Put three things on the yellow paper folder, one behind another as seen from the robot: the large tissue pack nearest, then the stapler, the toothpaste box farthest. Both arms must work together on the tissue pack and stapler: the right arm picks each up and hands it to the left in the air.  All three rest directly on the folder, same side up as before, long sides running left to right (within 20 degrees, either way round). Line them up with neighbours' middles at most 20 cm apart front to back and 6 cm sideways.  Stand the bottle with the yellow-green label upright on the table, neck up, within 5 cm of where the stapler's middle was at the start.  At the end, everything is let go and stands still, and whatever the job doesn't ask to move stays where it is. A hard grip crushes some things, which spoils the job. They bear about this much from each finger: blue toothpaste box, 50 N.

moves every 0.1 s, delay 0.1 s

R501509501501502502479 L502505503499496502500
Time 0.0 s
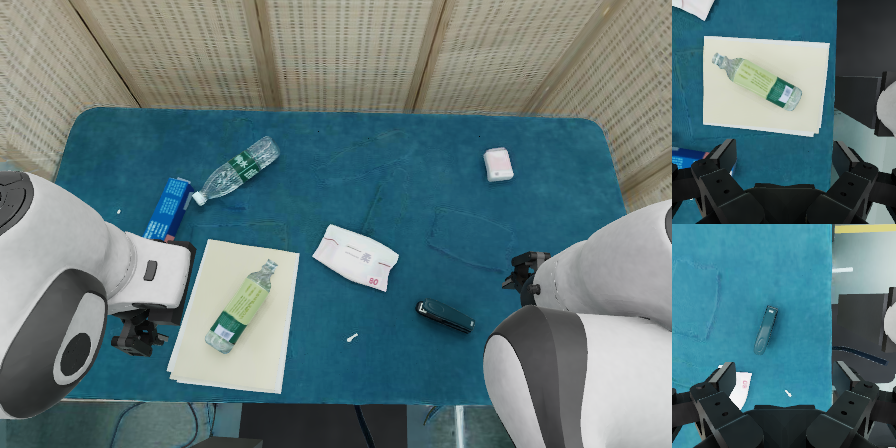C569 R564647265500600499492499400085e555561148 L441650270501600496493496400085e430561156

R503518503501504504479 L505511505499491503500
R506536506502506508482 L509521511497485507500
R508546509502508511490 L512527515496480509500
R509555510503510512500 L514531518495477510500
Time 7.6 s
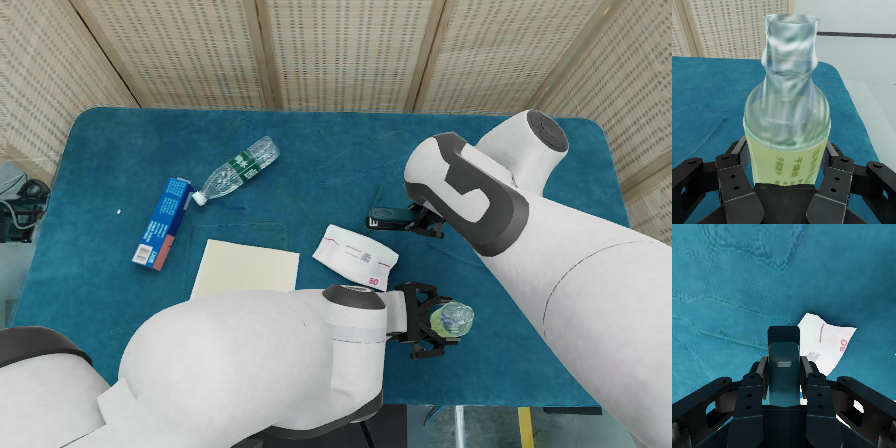C569 R539687320465594501496500400026e553563220 L559695271590543502502500400064e460569229

L489495500499500500517
L479491499499500500508
L461477499500501503500
L451468497500501506500
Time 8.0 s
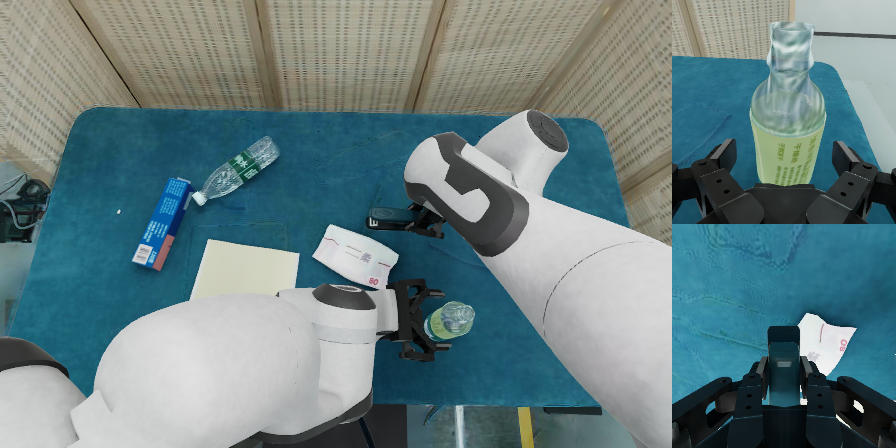C569 R539687320465594501496500400026e553563220 L553693271590543502503500400085e457566225

L451461510500502513500
L457463523499503517500
L468471546499502519500
L473480555499502518500
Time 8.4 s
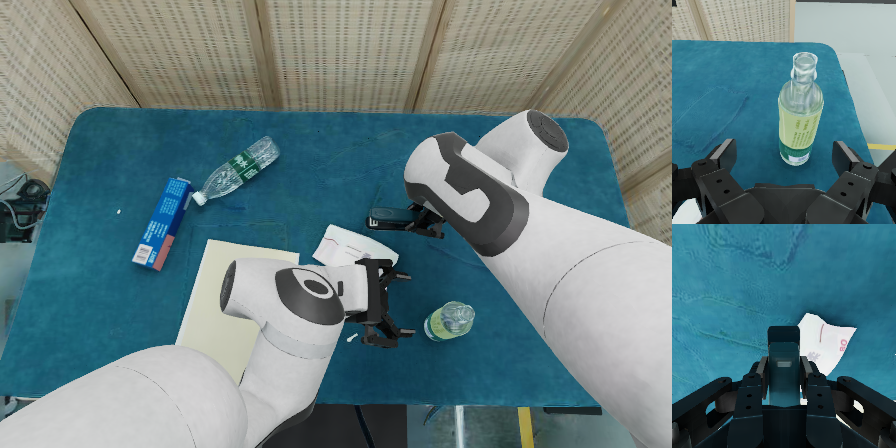C569 R539687320465594501496500400026e553563220 L536679276582557501501501400085e447557209

L475485560499502518475
L477483560498503518475
L476481560499502518479
L475482559499502518488
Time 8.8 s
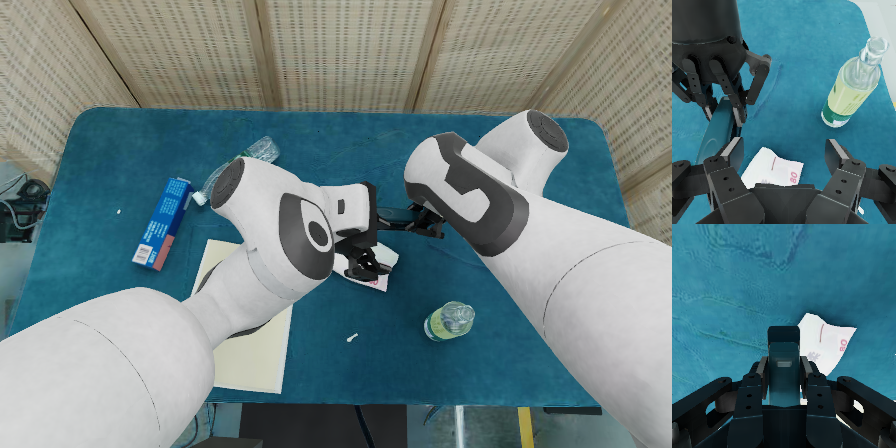C569 R539687320465594501496500400026e553563220 L525670300565576500498501400072e445557212

L492508547499502515500
L509533535499501511500
L522547517500500505500
L521539507
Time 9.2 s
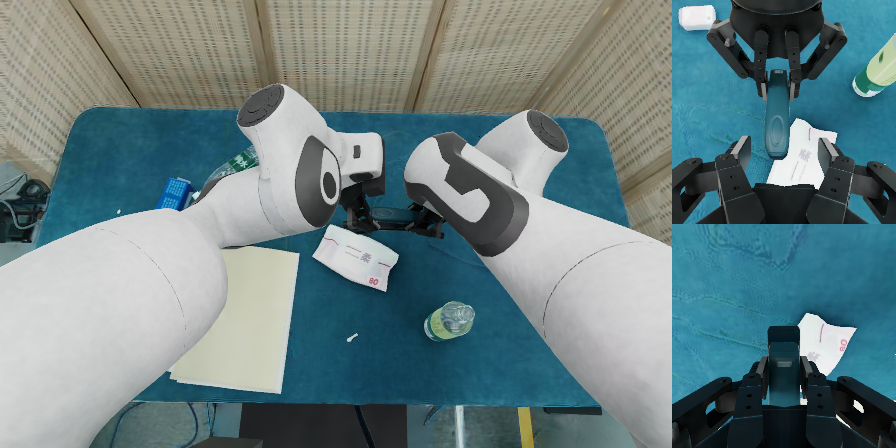C569 R539687320465594501496500400026e553563220 L521672319548588497495499400060e448563225

L512520500
L508513502
L504508503500500500460
L503503502500500500460
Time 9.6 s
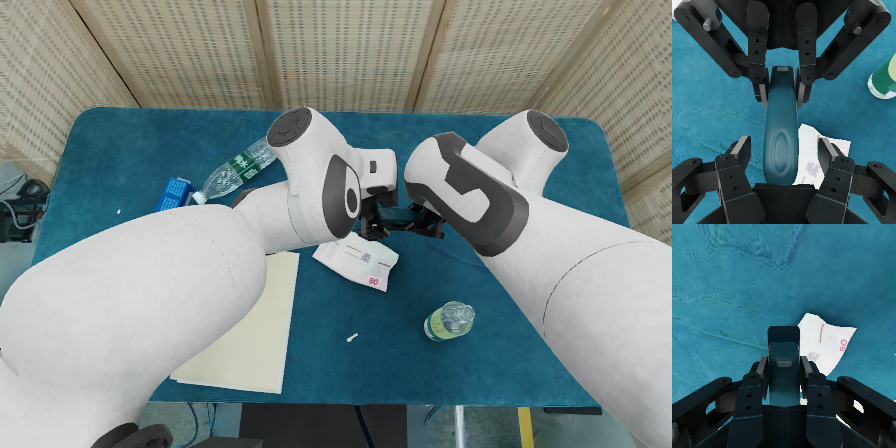C569 R539687320465594501496500400026e553563220 L527684320547588498496500400058e452568232

L501500501500500500460
L500500501500500500460
L500500501500500500462
L501500501500500500471
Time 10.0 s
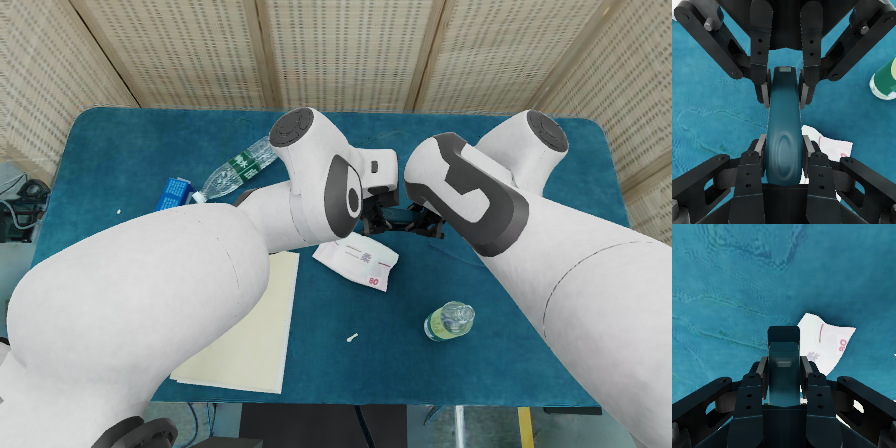C569 R539687319465594501496500400026e553563220 L527685320547588498496500400029e452568233

L501500500500500500472
L501500500500500500472
R500500501501500499529 L500500500500500500472
R500500501501500499529
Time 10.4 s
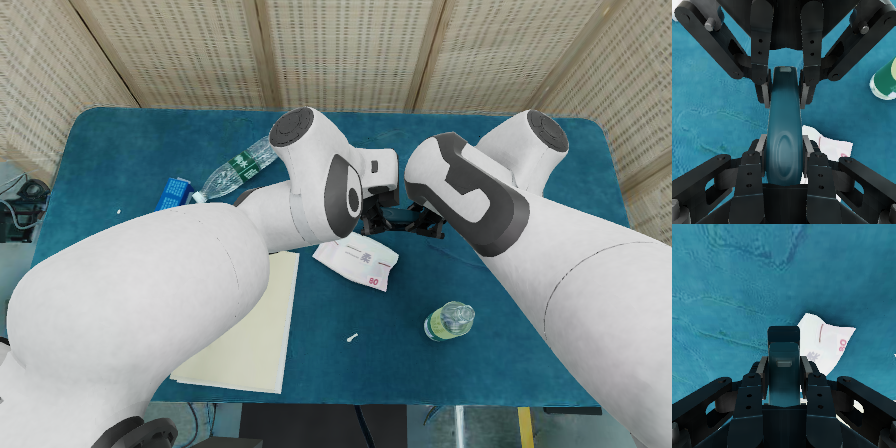C569 R539687319465594501496500400026e553563220 L527685320547588498496500400028e452568233

R500500500500501500529
R500500498499500500522
R504491499500500500513 L488499502
R507480499500500500506 L476499502
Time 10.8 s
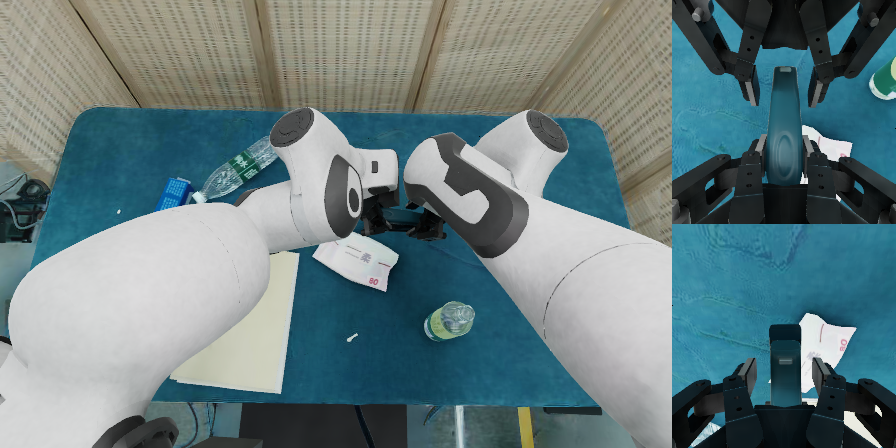C569 R539687319466594502495500400050e553563220 L527685320547588497495500400028e452568233

R509478494505494503500 L454499497
R508483489509488505500 L442498491
R504496489514484507500 L436499480
R499501492517481508500 L439500472
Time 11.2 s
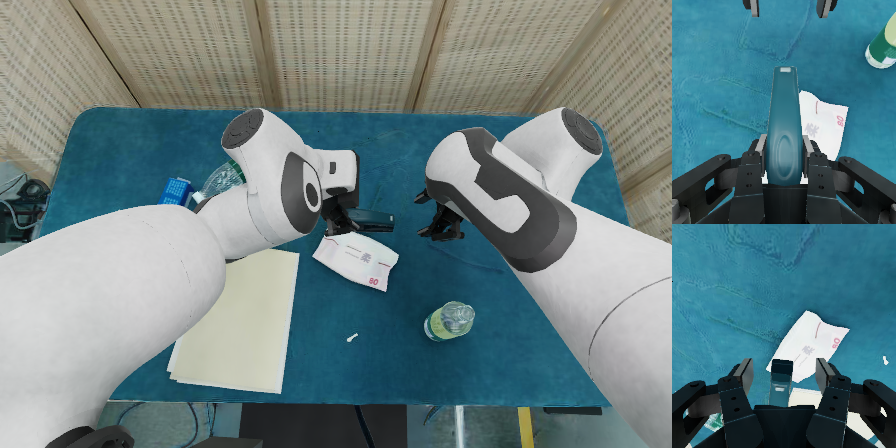C569 R543679317461592506508510401056e556560213 L508685319547588498496500400028e446564228

R497504494519480510500 L442501465
R499505492518480510500 L442500465
R499505491518480510500 L442499465
R497505490518480509500 L442500465
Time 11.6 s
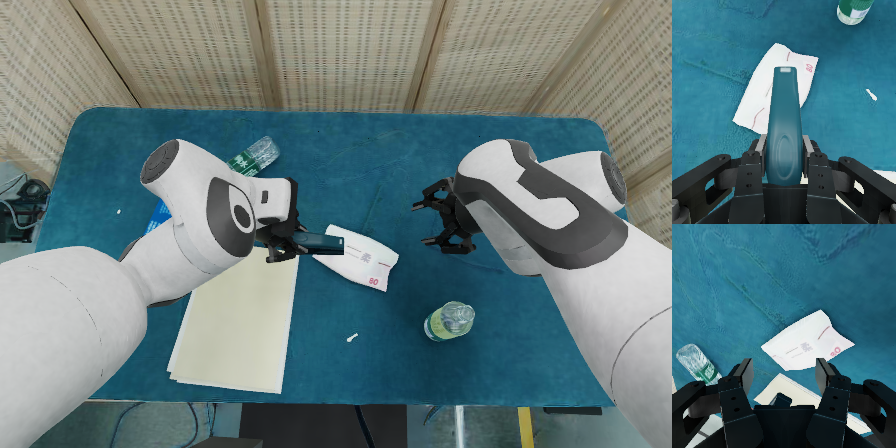C569 R542680314446583516533538414056e558559211 L483686306547588498496500400028e439558216

R497507490518480509490 L442500464
R498508490518480509490 L442500464
R498508492518480510492 L443506465
R499508493518480510500 L444512467
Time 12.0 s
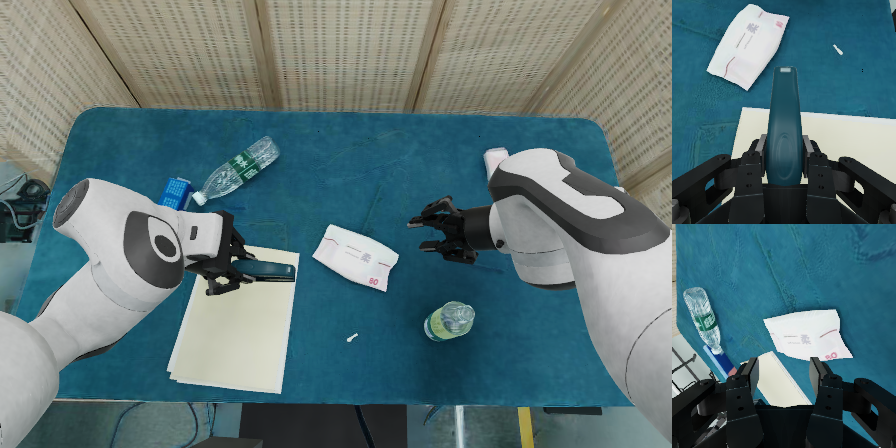C569 R541682309431571518550563441045e560560213 L458686293547588498496500400028e434555206

R498508494517480509500 L462535477
R499508495517480509500 L480551487
R498508495518479509500 L497551498
R499509495518479509500 L501537502
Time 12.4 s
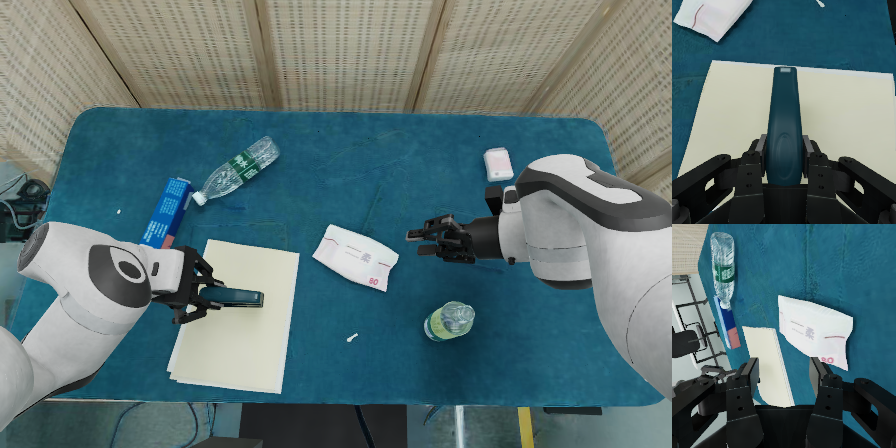C569 R540685306419557511554581477045e563563221 L444701284547588497496499400028e431556210

R498527493510487506500 L501516505
R496542491503495503500 L500512501
R495543494 L500508499500500500524
R497530500 L500502500500500500524
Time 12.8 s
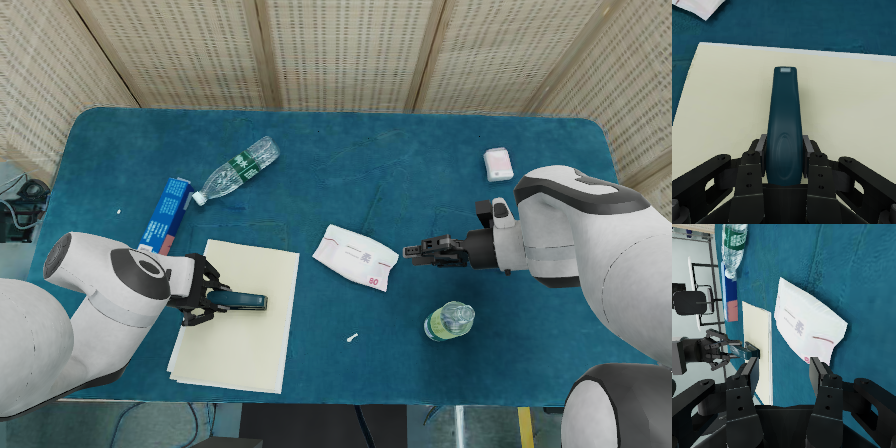C569 R539697302413550505550587496045e565570231 L444710284547588498496500400028e432559220

R500510505 L500498501500501500524
R500502502 L500500499500501500516
L500501498500500500508
L500501499
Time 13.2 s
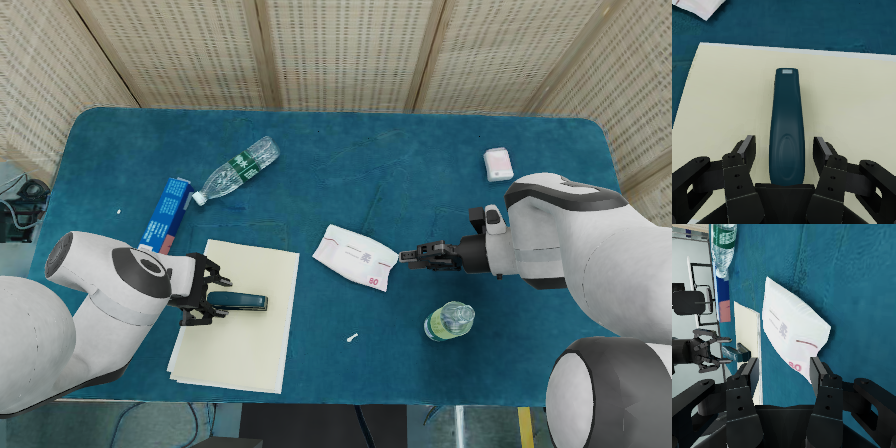C569 R539703303413550505550587497045e565574235 L444710285547588498495500400052e432559221

hold
hold
hold
hold
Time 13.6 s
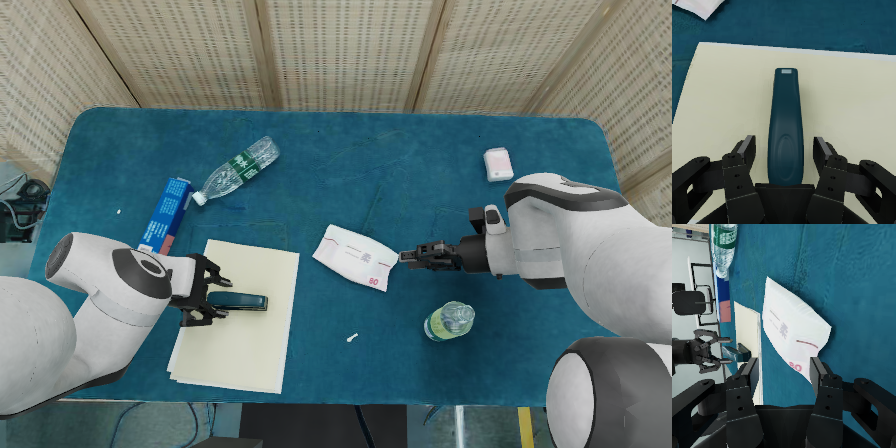C569 R539702303413550505550587497045e565574235 L445710285547588498496500400052e432559221

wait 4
L500489500
L500479500
L500458499501500500500
L499446497502499500500
L512449505505497500460
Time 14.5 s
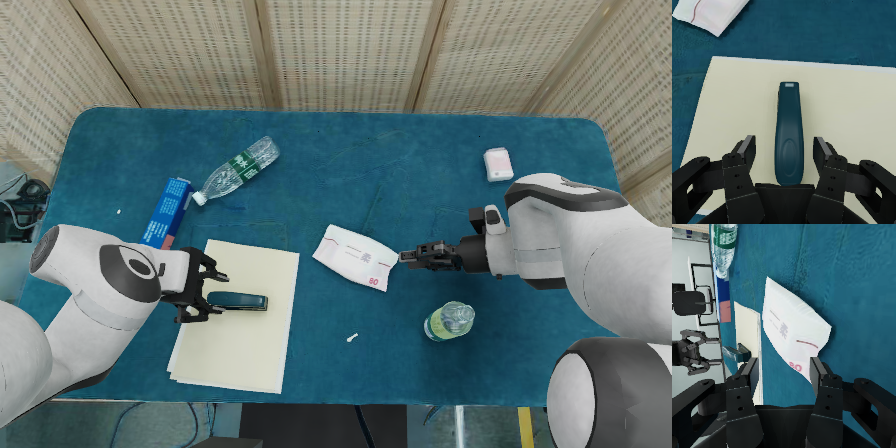C569 R539702303413550505550587497045e566574235 L445702286547588499496501400052e431557213

L525459513507496500460
L544486524507496500460
L552501531507495500461
L554509535507495500470
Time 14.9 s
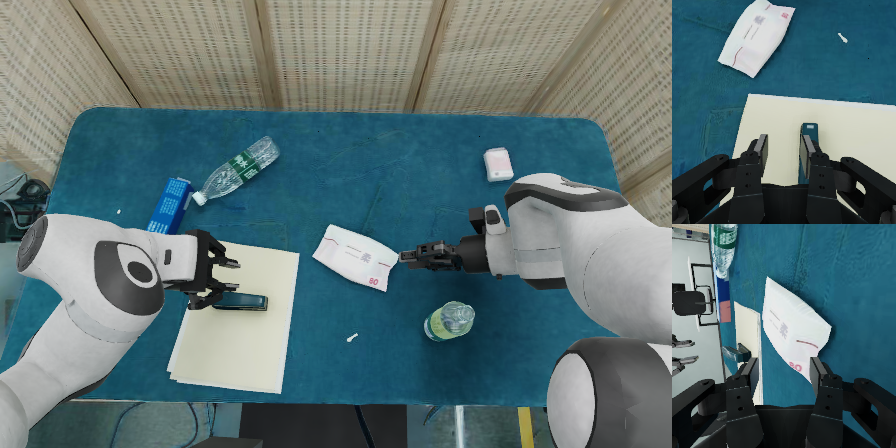C569 R539702303413550505550587497045e566574235 L457685292547587511501512401026e434554198

L553508536508496500479
R498503500 L552504536508496499488
R497506500 L551506535508496500500
R494512500 L548519533507496500500
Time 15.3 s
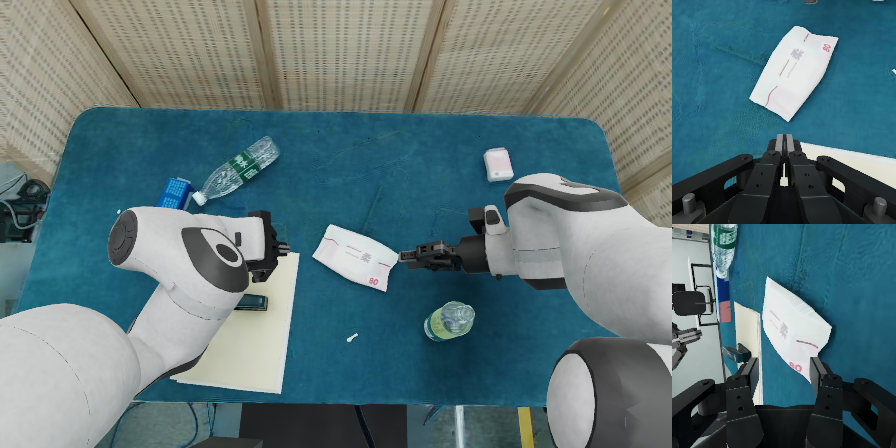C569 R538703303413550505550587497045e565574236 L479688306547585523507523403001e440557212

R493515500500499500500 L544531530507496500500
R492516501 L526546519504497500500
R492515502500498500500 L513551512
R494512501 L502540506
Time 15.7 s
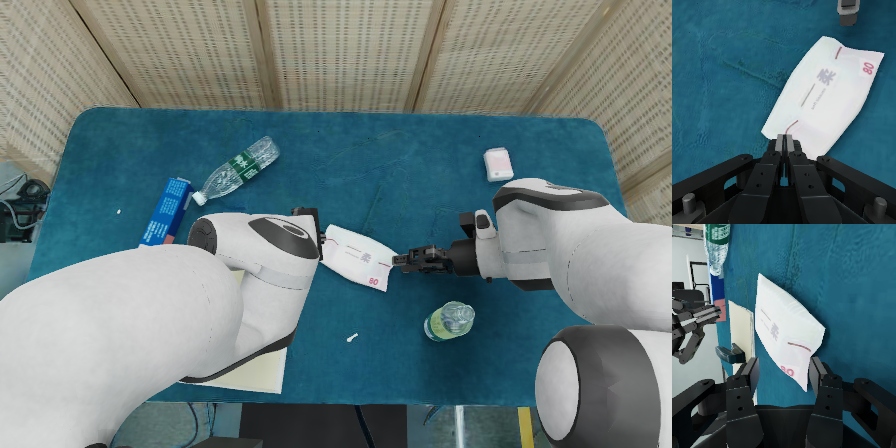C569 R535708302413550504550587497045e565577238 L494703315545584531512529405001e449566230

R496509501 L500527505
R499504501 L501509503
R499502501
L501498501
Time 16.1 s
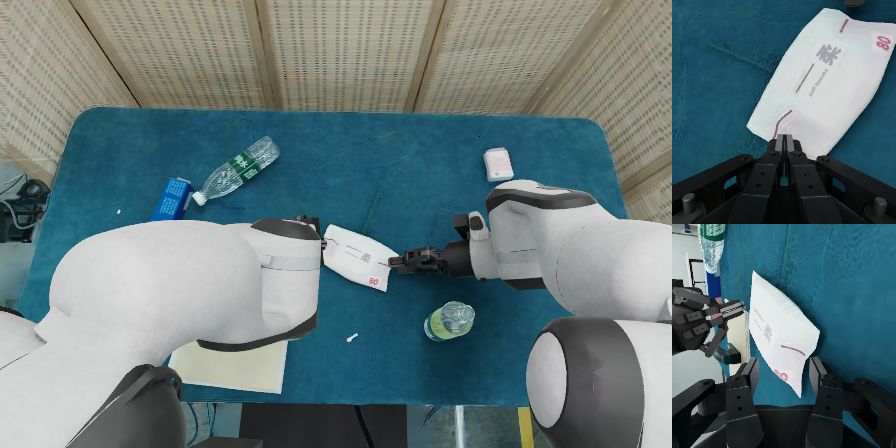C569 R534711302413550503550587498045e565579240 L495713316545584532512529405001e451572239

L500498501
L500498501
hold
hold
hold
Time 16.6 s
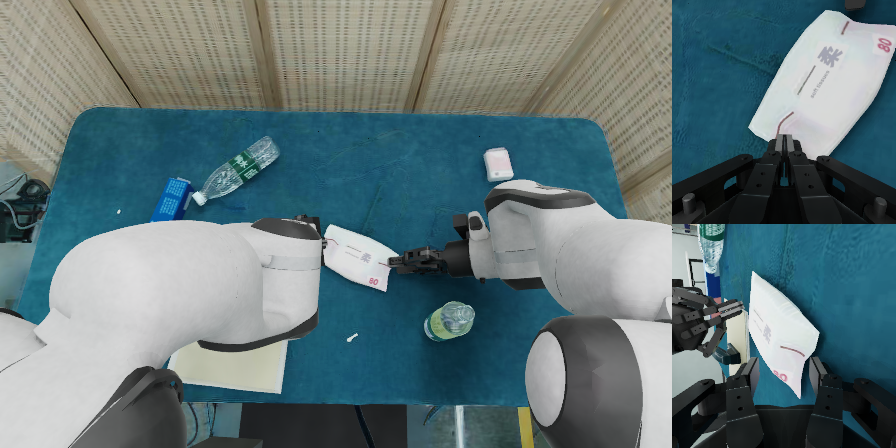C569 R534711303413550503550587498045e565579241 L495713316545583532512530405001e451572239

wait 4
L500502500
L500504500
L500506500
L500507501
L500507502
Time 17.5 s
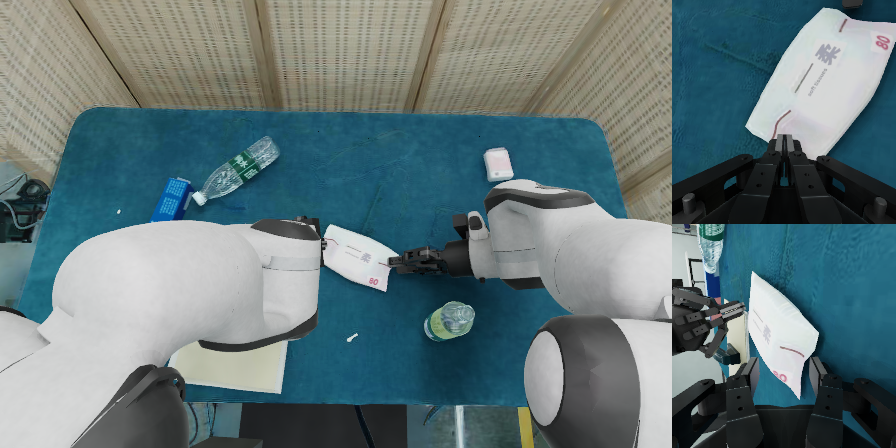C569 R534711303413550503550587498045e565579241 L495713316545583531512529405001e451572239

L500507502
L500508501
L500508501
L501507501
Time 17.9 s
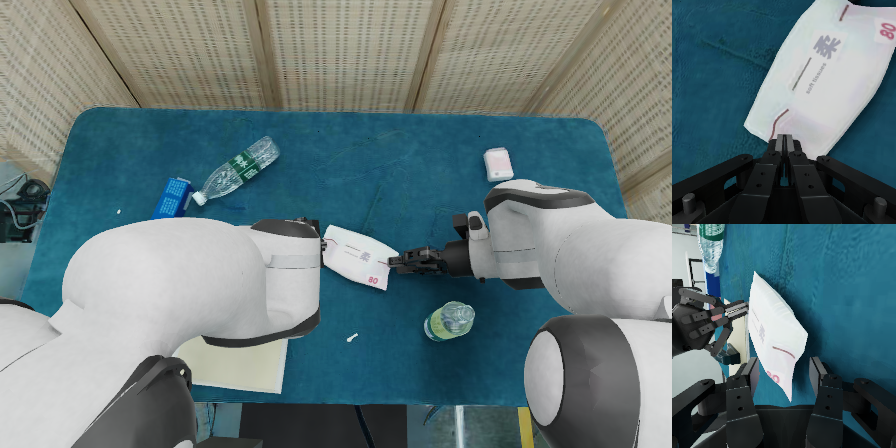C569 R534711303413550503550587498045e565579241 L494716316545583532512530405001e452573240

L501506501
L501507501
L500507501
L500500500
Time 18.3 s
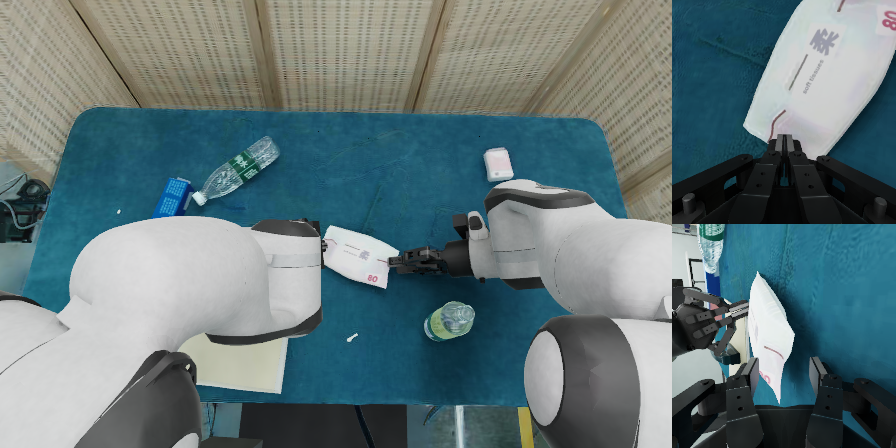C569 R534711303413550503550587498045e565579241 L495717316545583532512530405001e452574241

L500500500
hold
hold
hold
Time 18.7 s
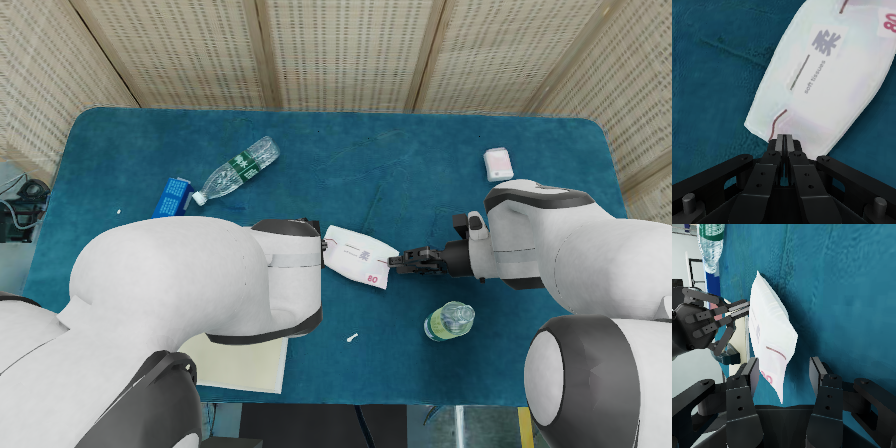C569 R534711303413550503550587498045e564579241 L495717316545583532512530405001e452574241

R494500500 L500502499
R488500500 L500503499
R483500500 L500503500
R483500500 L500503500
R484499501 L500502500
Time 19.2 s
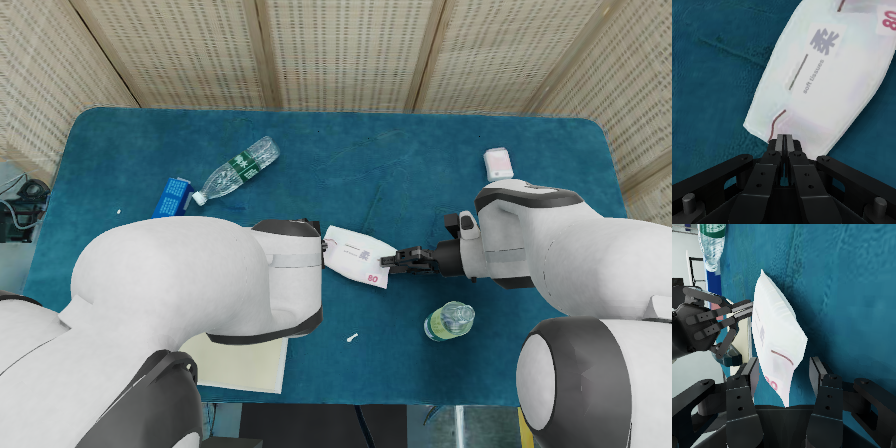C569 R529712303413549503549587498045e563579241 L495717316545583532512530405001e452574241

R485499501
R485499500
R485499499
R491498499500500499460
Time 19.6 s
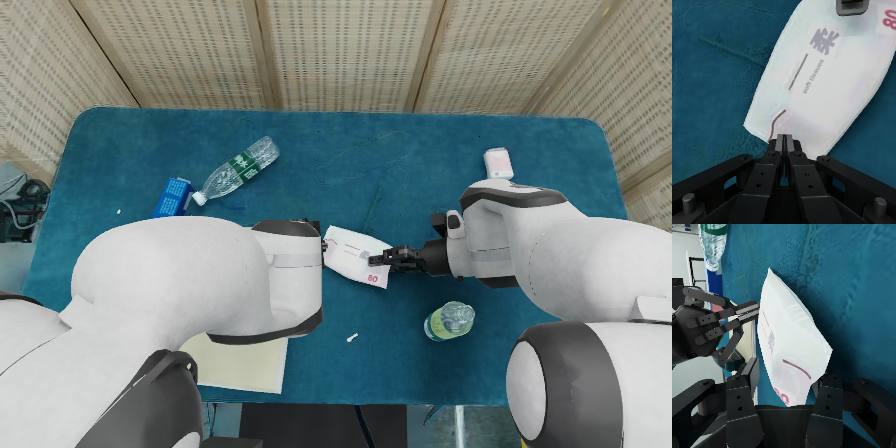C569 R523712303413550503550587498045e561579241 L495717316545583532512530405001e452574241

R495498500500500500460
R498499500500500500460
R499499500500500500466
R498499500500500500474
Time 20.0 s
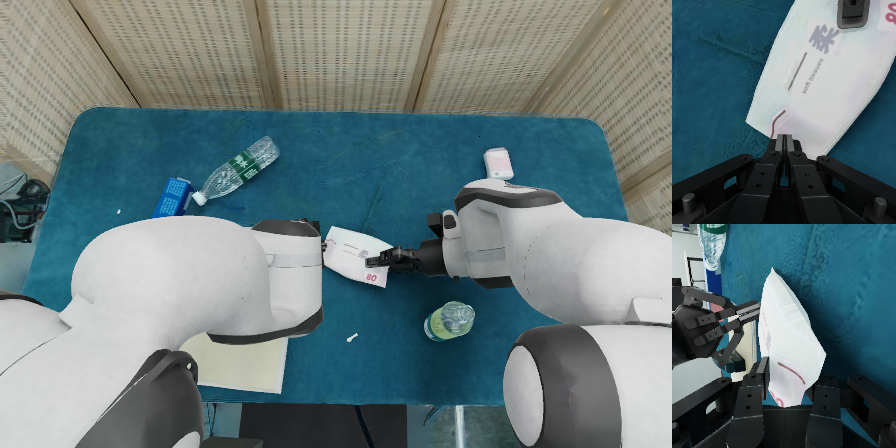C569 R521712303414550503550587498023e560578240 L494717316545583532512530405001e452574241

R498498500500500500479 L501502500
R498499500500500500479 L501502500
R498499500500500500479 L501502499
L501502499
L501502499
L500492499
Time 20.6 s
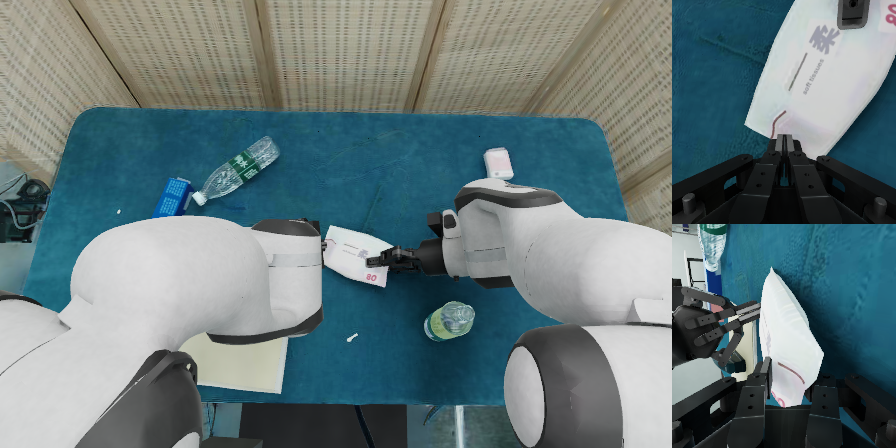C569 R521711303414550503550586498020e560578240 L494717316545583532512530405001e452574241

L499481499
L497477499494498495499
L495479499488495491499
R503497500500500501490 L488486499482494488499
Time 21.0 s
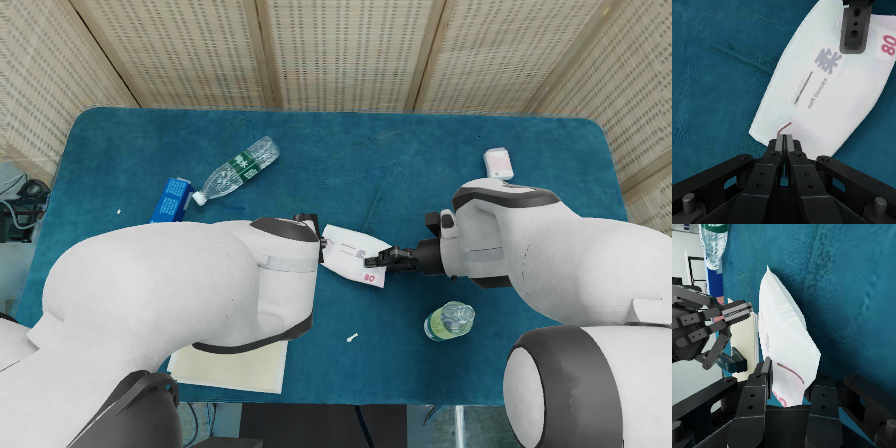C569 R520711303413550503550587498019e560578240 L494711316547583529516524404001e450571238

R502493499500499502490 L486485499479493486499
R500488499500497504490 L486481499477492485540
R500485499499496505490 L485481499476491485540
R500481500498495507490 L485482500476491485540
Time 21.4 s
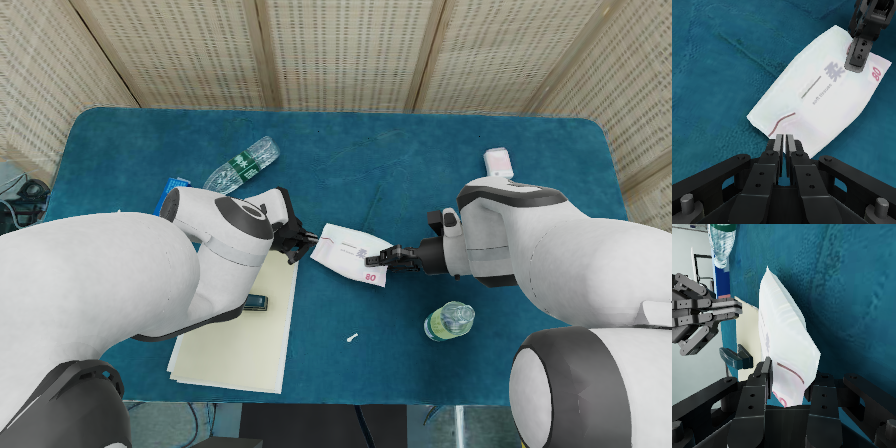C569 R520708303412547501547588499019e561577240 L489705316562578510530489405009e442568236

R500478500499494508490 L486482501476492485540
R500474501499493509490 L487483501476492484534
R501472502498492510490 L489483501476491484526
R503472505498492511490 L492482501477491485517
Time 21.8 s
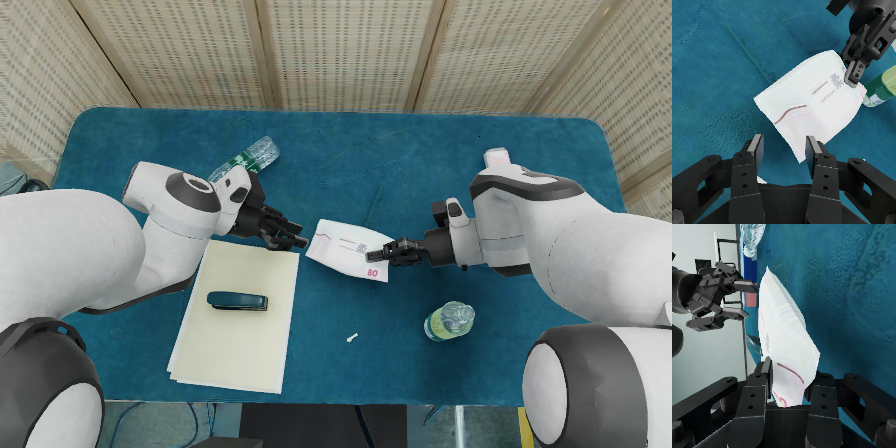C569 R520698303407536493536593501019e564578240 L483698316578563494535449422043e435570240

R506474508498492511490 L495481502477491485508
R509477510498492511490 L499479502476491484500
R510477512498491511490 L500480503477491484500
R511481514498492510490 L503480503477491484500
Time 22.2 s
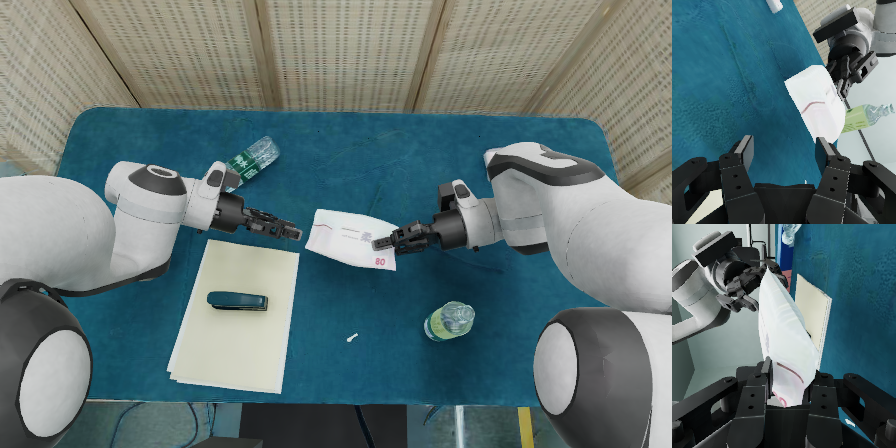C569 R522686306404520481520598502019e568582243 L482691316591540487529418451056e429575245

R511485514498493508490 L506479503477490485500
R509489512498495507490 L508479502478491485500
R508490510499496506490 L509480503479491485500
R507493507499497504490 L508484503484493488500
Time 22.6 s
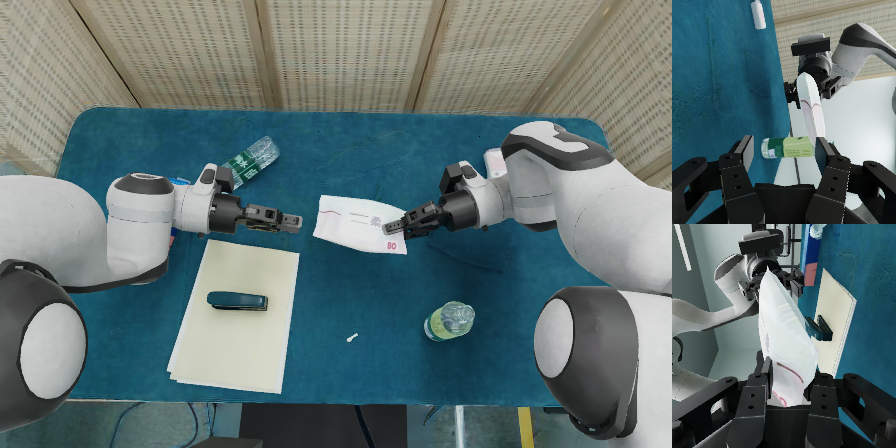C569 R526680311404509473509600502019e572589248 L485683316598515491514402486056e425578248

R505495505499497503490 L505489502489495492500
R502497503 L502492501495498497500
L500494501
L499497500
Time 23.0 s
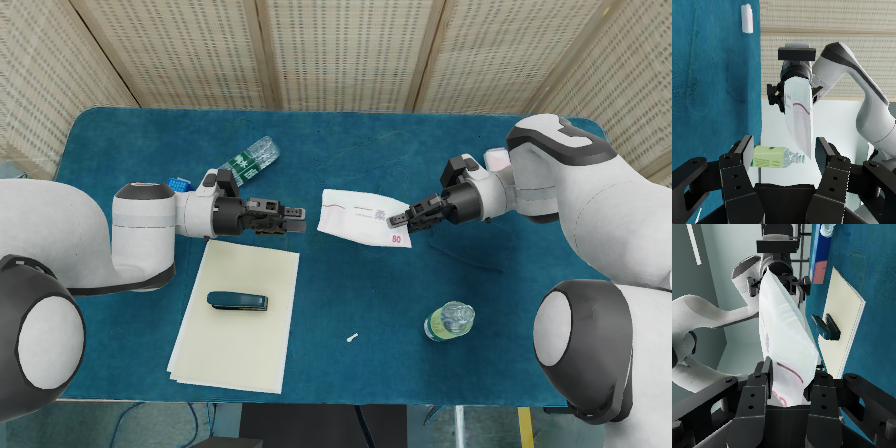C569 R528678313405505471505600501019e574592249 L487680317600505495505400500056e424580250

L499498500
L499498500
L499498500
hold
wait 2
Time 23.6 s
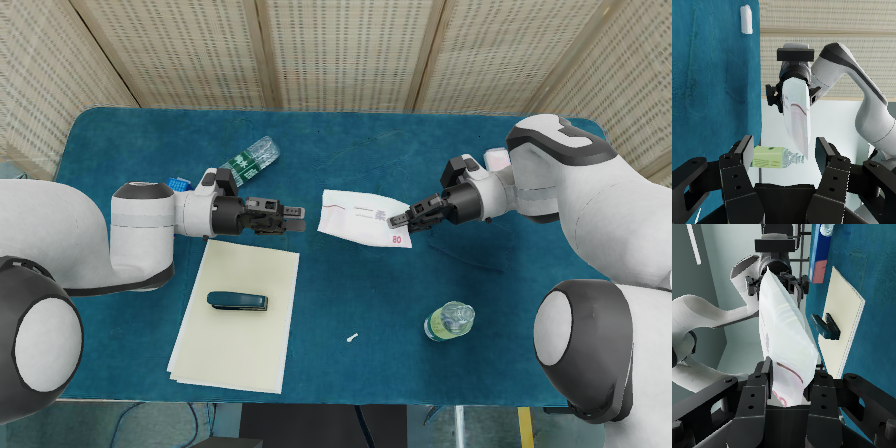C569 R528678313405505470505600501019e574593250 L486679317600505495505400500056e424579249

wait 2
L507495502499500502500
L514490503498499503500
L528487504498499507500
L537488504498499508500
L534495503498499507500
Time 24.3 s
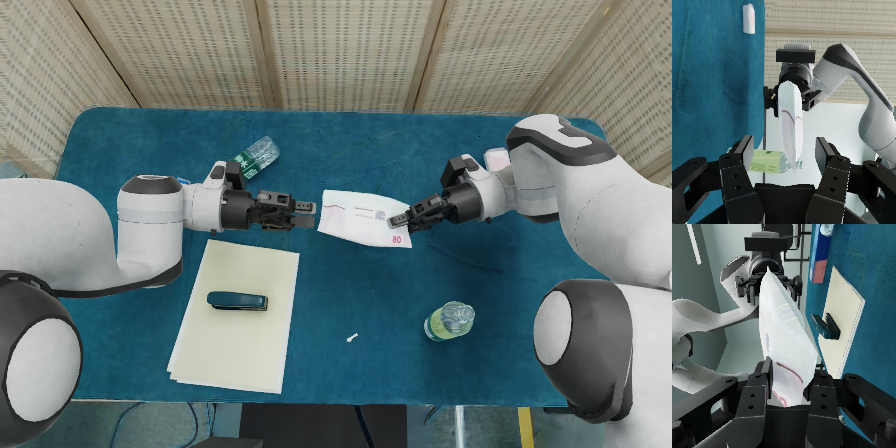C569 R528678313405505470505600501019e574593250 L494675318599512495512401502056e427576246

L525500502498499505500
L508504501499499502460
L502501501500499500460
L500500501500499500460
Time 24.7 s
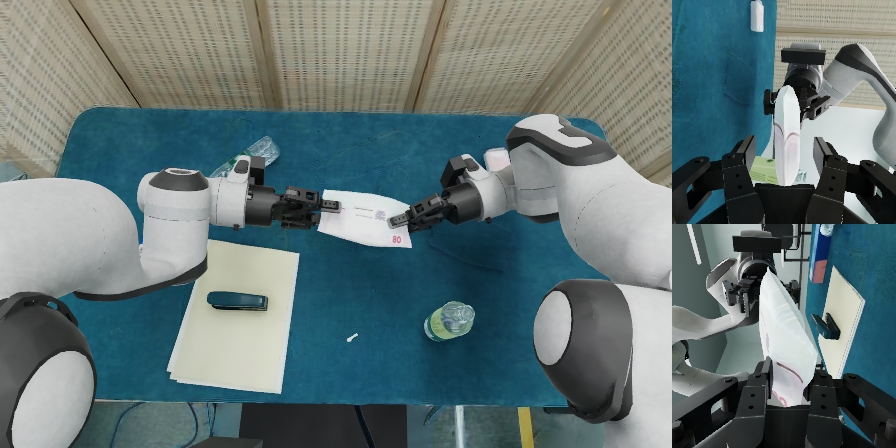C569 R528678313405505470505600501019e574593250 L502675318598518495518402504052e432573243

L500500500500499500460
L500500500500500500466
L500500501500500500475
L500502501500500500484
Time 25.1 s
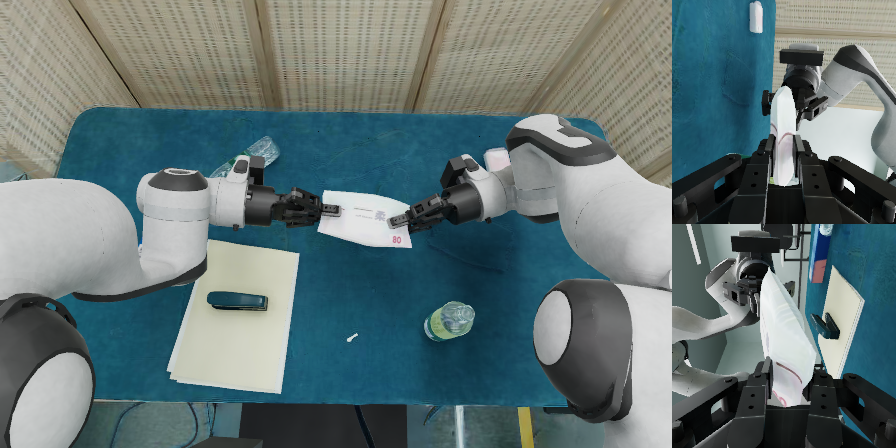C569 R528679313405505470505600501019e574593250 L502675318598518496518402504016e432573243

L500501500500500500489
L500501500500500500489
R500500500500500500531 L500501500500500500489
R500500500500500500531
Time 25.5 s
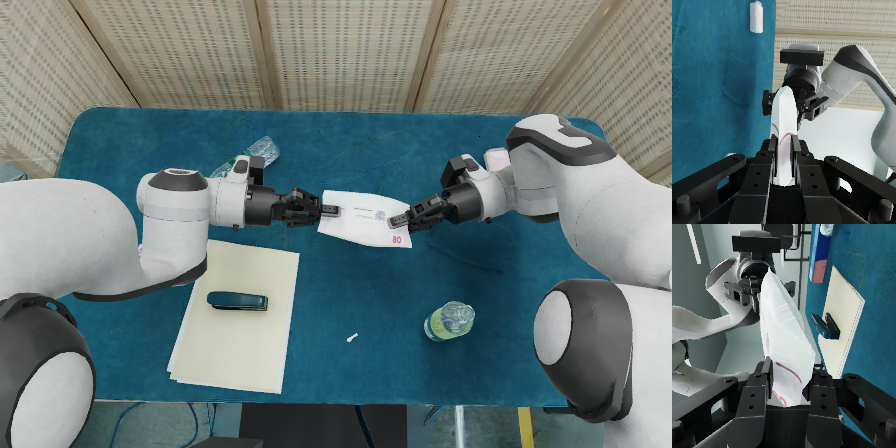C569 R528678313405505470505600501019e574593250 L502675318598518496518402504011e432573243

R500500500500500500531
R501500500500500500523
R508500502500500500515 L493499493
R515500505500500500507 L485500485500500502490
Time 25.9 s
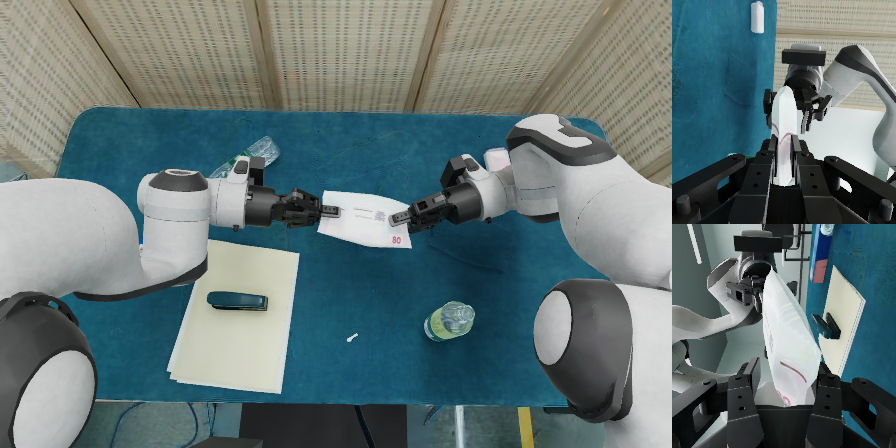C569 R528678313405505470505600501043e574593250 L502675318598518496518402504011e432573243

R526500508 L470502469501500504490
R532500510 L462501460501500505490
R528500509 L456503453501500505490
R521500506 L456503453501501505490
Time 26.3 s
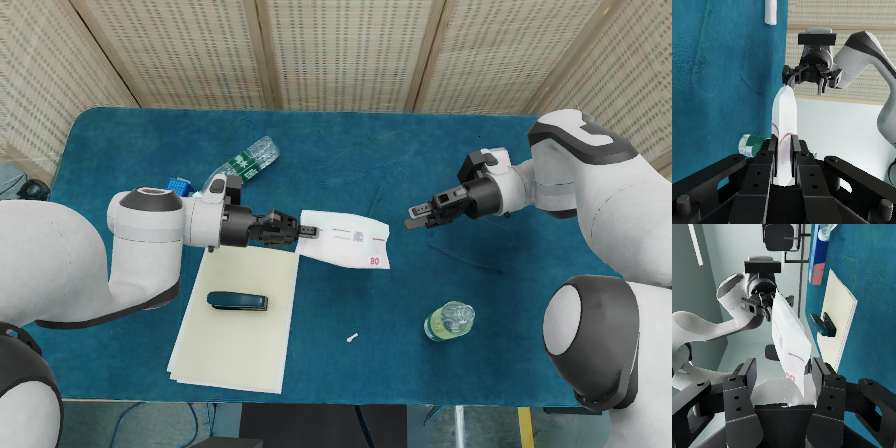C569 R539678317404504471504600501050e579596250 L490677306597524496524403503011e429567235

R507501502 L456502453501501506490
L456502453501501506490
L456502452501500505490
L455504452501500505490
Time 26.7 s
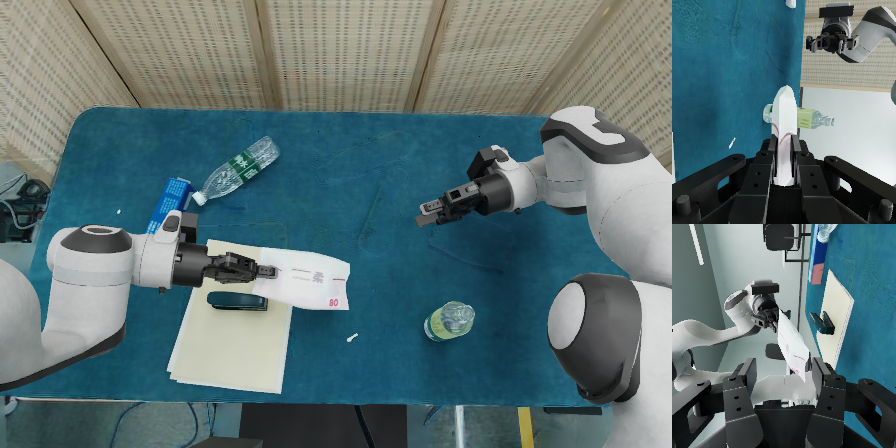C569 R542677318405504470504600501050e581598251 L471679288595532496532405501011e426561223

L456503453501501505490
L456503453501501506490
L454511461501501506490
L451520468501501506490
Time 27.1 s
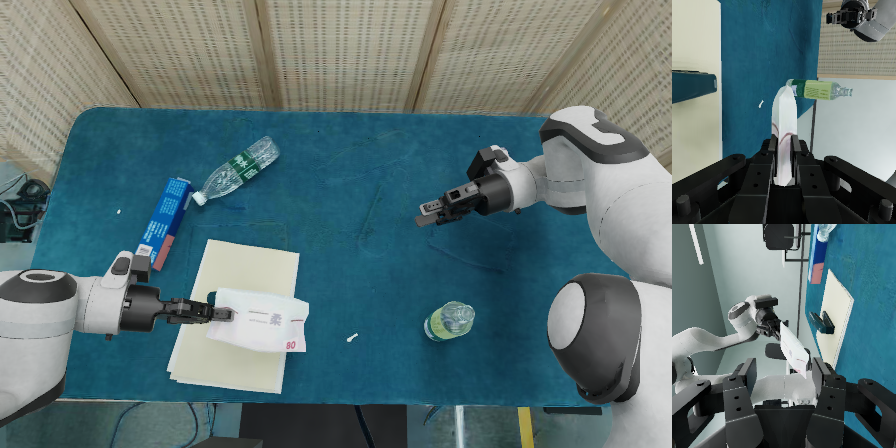C569 R542677318405504470504600501050e581598251 L454681272592539496539408500011e424557212

L460535482500501504490
L470545491500501503490
L485542498
L493531501
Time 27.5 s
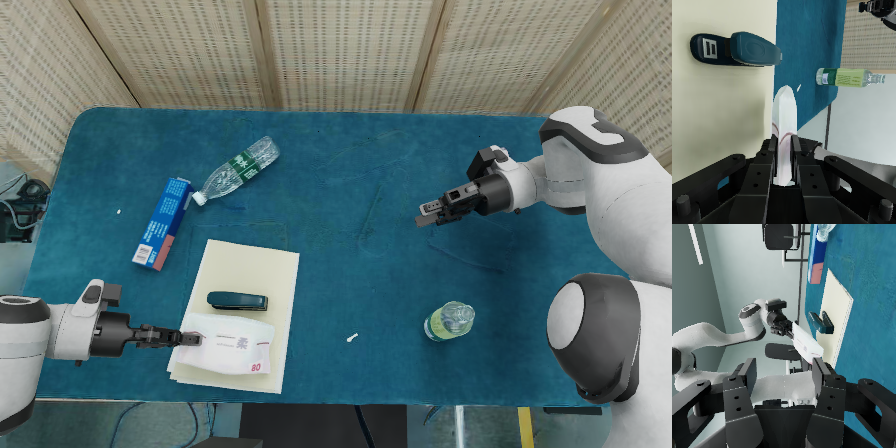C569 R542678318405505470505600501050e581598251 L436696262589546496546411499011e417561220

L496517502
L496516500
L495517500500500500527
L494519501500500501527
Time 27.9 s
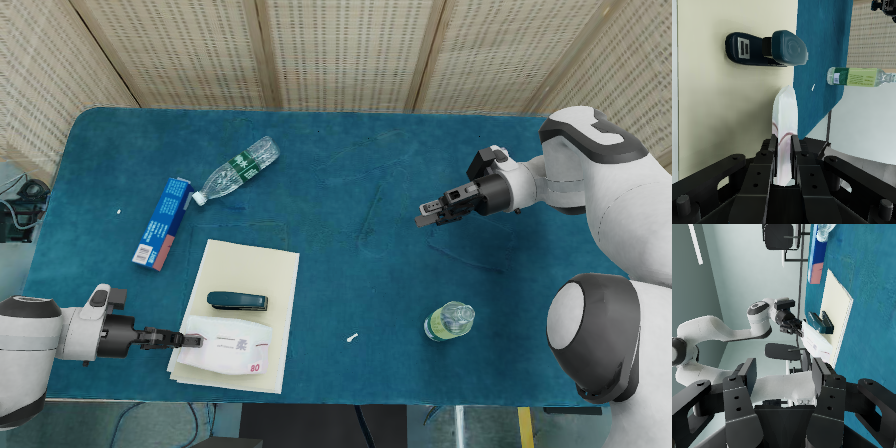C569 R542678318405505470505600501050e581598251 L434704262589545496545411498011e413566229

L495519501500500501526
L497515501500500499518
L497508501500500499509
L499503501
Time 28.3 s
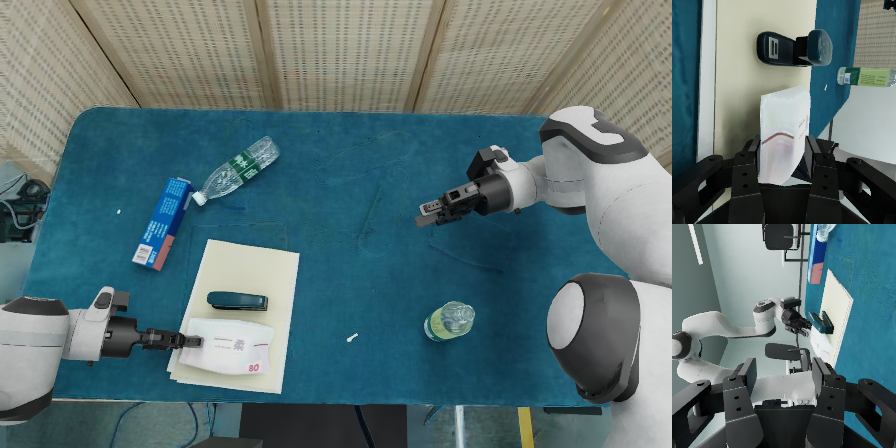C569 R542678318405505470505600501050e581598251 L432711263589546495546411499038e410571235

L501498500
L501498500
L501498499
hold
